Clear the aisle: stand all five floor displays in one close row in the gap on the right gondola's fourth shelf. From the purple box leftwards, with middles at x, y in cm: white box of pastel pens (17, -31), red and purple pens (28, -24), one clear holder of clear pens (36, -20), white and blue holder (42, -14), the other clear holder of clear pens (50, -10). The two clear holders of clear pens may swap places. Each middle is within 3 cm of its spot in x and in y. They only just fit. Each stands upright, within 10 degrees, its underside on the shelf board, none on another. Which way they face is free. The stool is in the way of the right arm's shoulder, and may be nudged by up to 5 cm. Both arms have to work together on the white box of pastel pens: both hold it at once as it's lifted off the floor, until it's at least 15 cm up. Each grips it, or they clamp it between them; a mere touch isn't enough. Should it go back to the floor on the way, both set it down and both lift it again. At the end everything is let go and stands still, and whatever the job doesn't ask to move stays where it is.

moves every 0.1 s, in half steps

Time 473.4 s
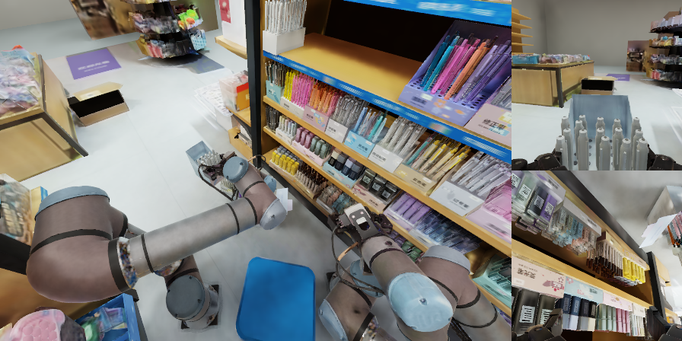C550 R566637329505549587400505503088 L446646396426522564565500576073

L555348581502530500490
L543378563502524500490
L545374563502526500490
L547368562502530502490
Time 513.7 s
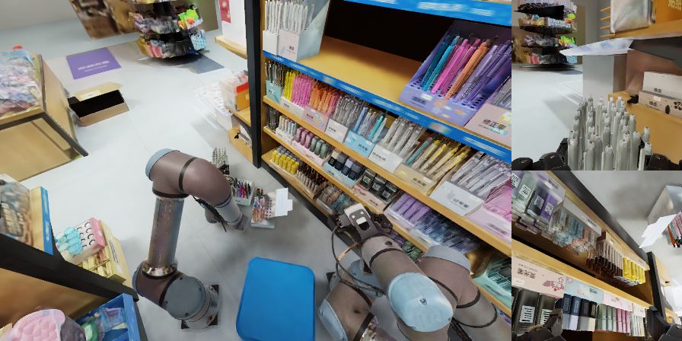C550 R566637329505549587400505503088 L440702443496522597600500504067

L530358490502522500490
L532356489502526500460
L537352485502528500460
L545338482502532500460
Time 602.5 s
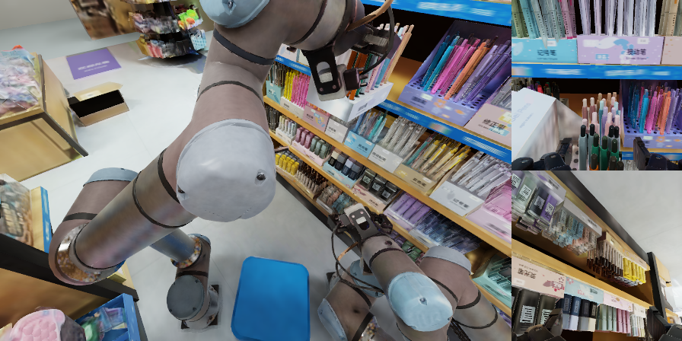C550 R566637329505550587400505503088 L551533354573538557562500421066

hold
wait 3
L510498503502500498490
L521496507503500496490
L533494511505500495490
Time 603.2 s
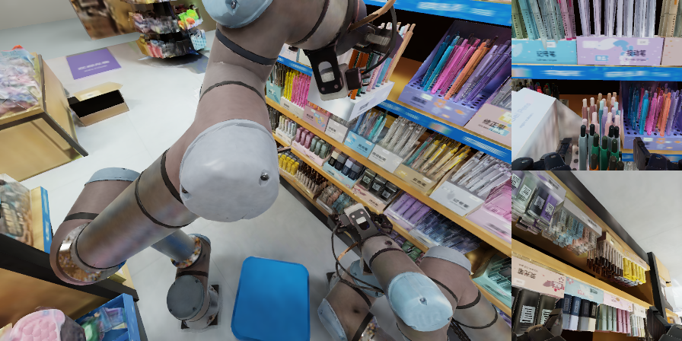C550 R566637329505550587400505503088 L552533355573537557562500421066

L539494512505500495490
L540496516505500495490
L539496520
L539498526
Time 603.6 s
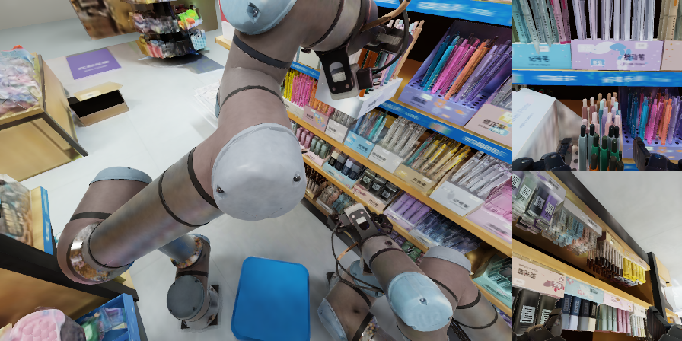C550 R566637329505550587400505503088 L557532356574534558562500421066

L538500528
L538500530
L538500530
L540500530
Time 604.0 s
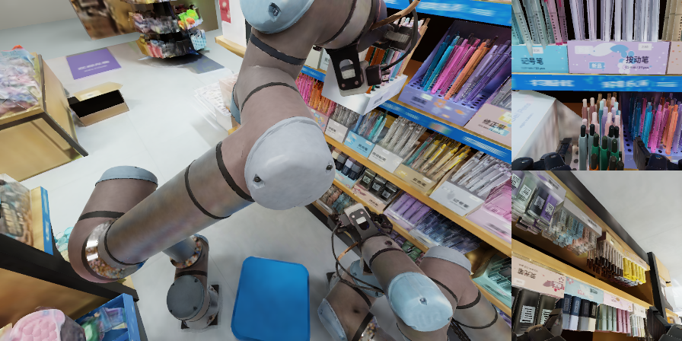C550 R566637329505550587400505503088 L562533360574534558562500421066

L533500525
L533502525
L532502527
L534502527
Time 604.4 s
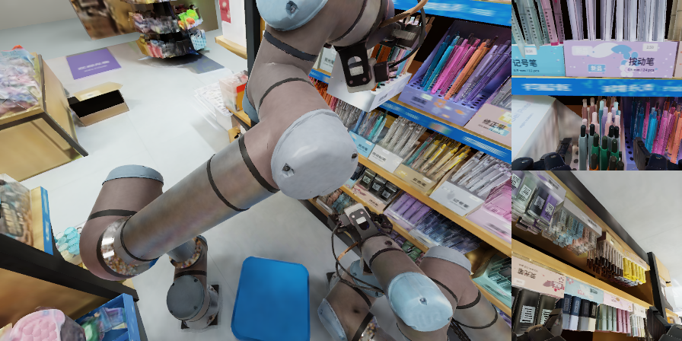C550 R566637329505550587400505503088 L566533363574534558562500421066

L536502530
L538502530
L538502532
L538500532
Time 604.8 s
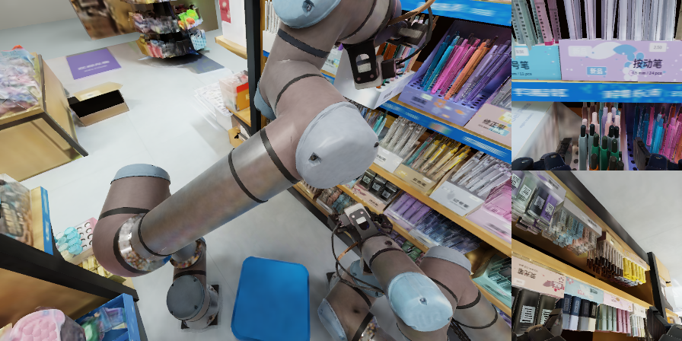C550 R566637329505550587400505503088 L570533366574534558562500421066

L531500525
L531500525
L533500525
L534502527
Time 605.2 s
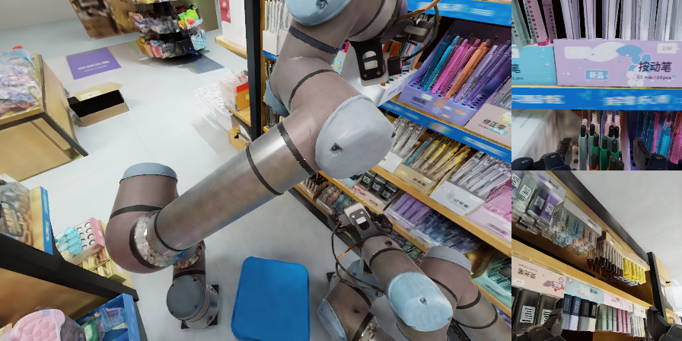C550 R566637329505550587400505503088 L574533369574534558562500421066

L536502530
L538502530
L538502530
L540500530
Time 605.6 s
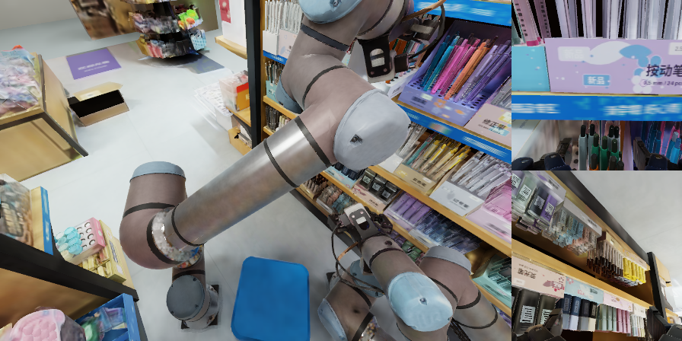C550 R566637329505550587400505503088 L579534373574534558562500421066

L531500525
L534502519
L536504515
L539504512
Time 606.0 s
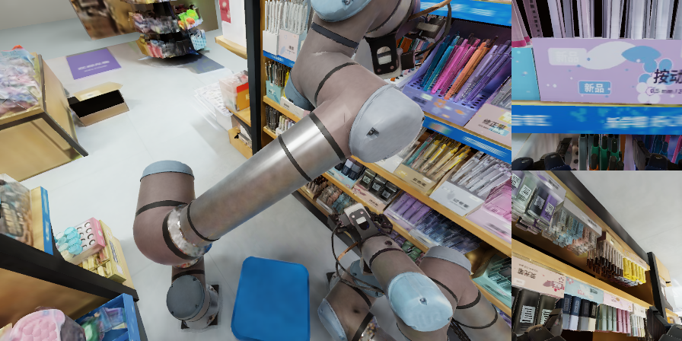C550 R566637329505550587400505503088 L582534376574534558562500421066

L529506506
L521506505
L512506502500500500514
L506504501500500500507
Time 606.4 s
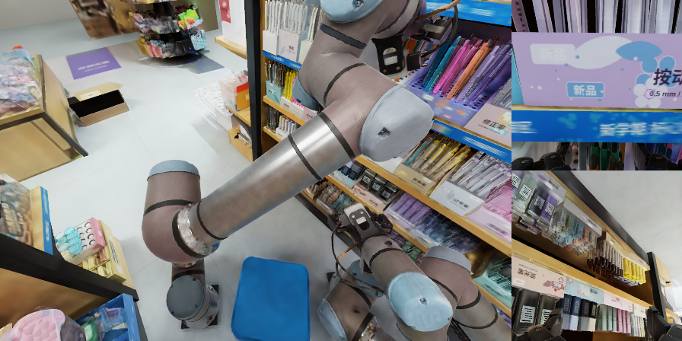C550 R566637329505550587400505503088 L586535377574534558562500421066

L502500500500500500507
L502500500500500500507
L502502500500500500506
hold
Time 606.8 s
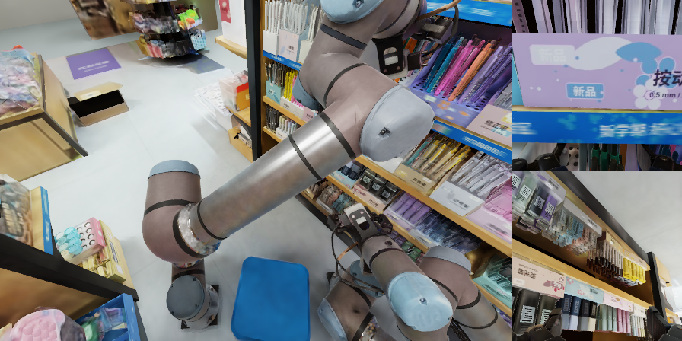C550 R566637329505550587400505503088 L586535377574534558562500421073

hold
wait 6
L467474475
L437450450
L415412433500500500514
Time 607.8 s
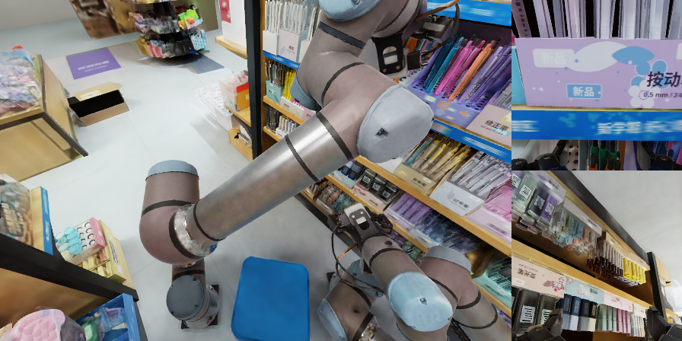C550 R566637329505550587400505503088 L583533374574534558562500421073

L404384425500500500514
L424400442500500500514
L443424461500500500514
L465454479
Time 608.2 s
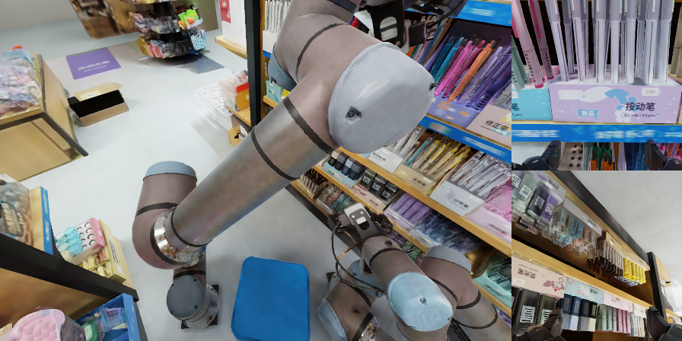C550 R566637329505550587400505503088 L574521367574534558562500421087

L481476489
L493490495
L496494497
L498496500
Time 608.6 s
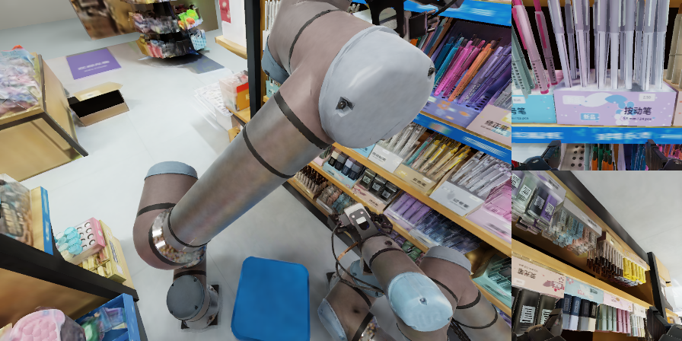C550 R566637329505550587400505503088 L573519366574534558562500421087

hold
hold
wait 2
L472502514498500502500
L395504541497498506500
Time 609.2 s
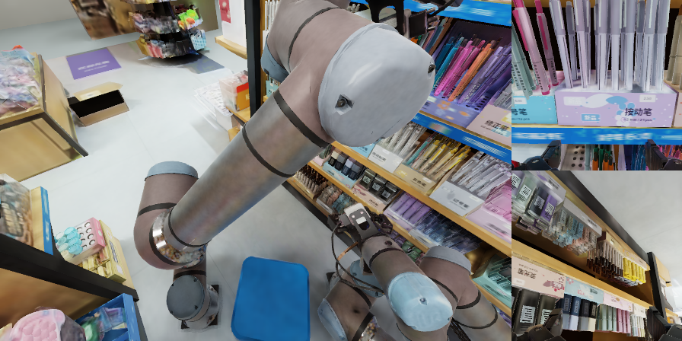C550 R566637329505550587400505503088 L572519367574534558562500421087

L292510568492496511500
L303510560494498511500
L229518557490496515500
L288516535492498511500
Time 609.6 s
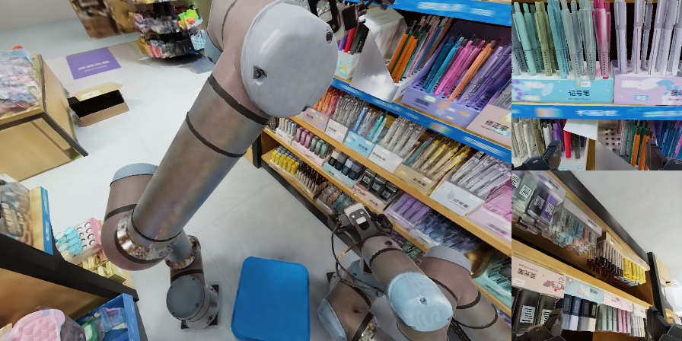C550 R566637329505550587400505503088 L548520374571539558563501422087

L241526518490496513500
L230534494488496512500
L283530488491496509500
L319528479491498507500
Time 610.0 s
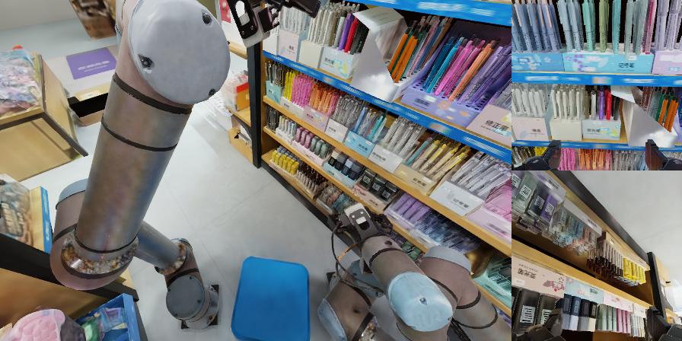C550 R566637329505550587400505503088 L518523376568545557564501423087

L385520483493498503500
L431512488
L463508492
L481504495
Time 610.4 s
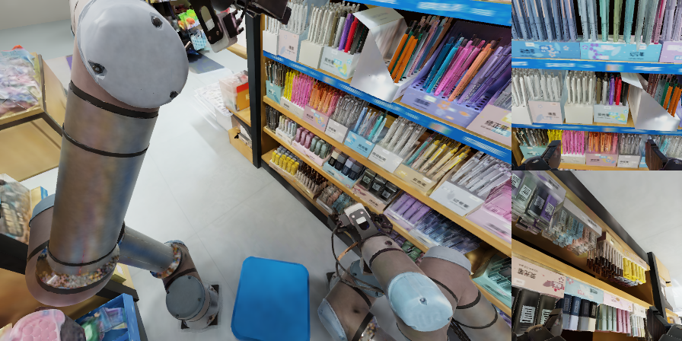C550 R566637329505550587400505503088 L507525374568547557565500424087

L490504497
L496502497
hold
hold
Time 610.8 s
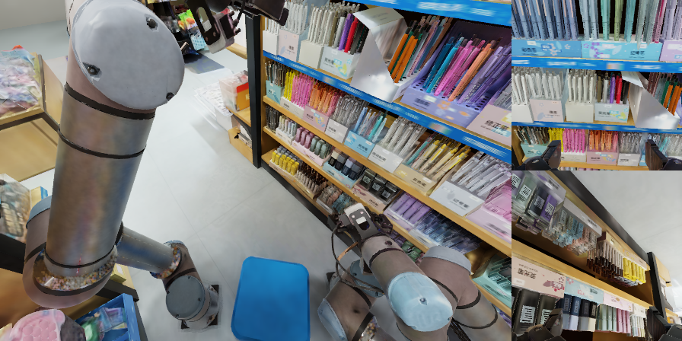C550 R566637329505550587400505503088 L506525374568547557565499424087

hold
hold
hold
hold
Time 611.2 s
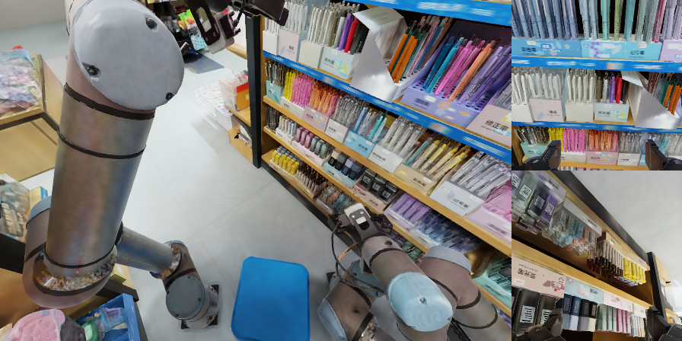C550 R566637329505550587400505503088 L506525374568547557565499424087

hold
hold
hold
hold
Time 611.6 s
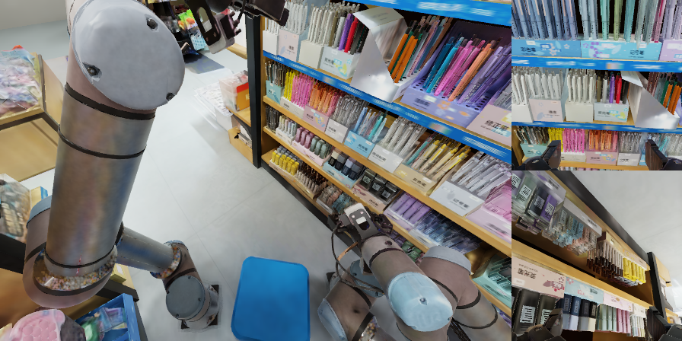C550 R566637329505550587400505503088 L507525374568547557565499424087

hold
hold
hold
hold
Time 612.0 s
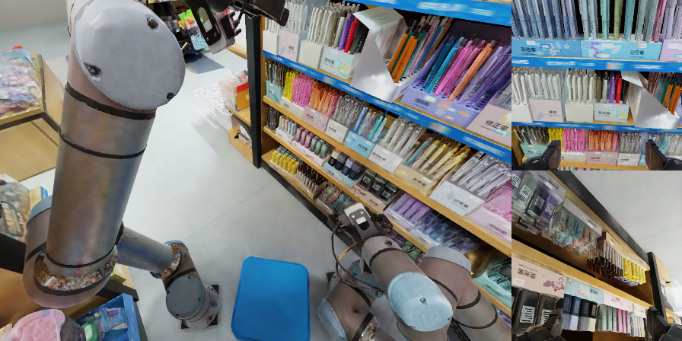C550 R566637329505550587400505503088 L507525374568547557565499424087

done
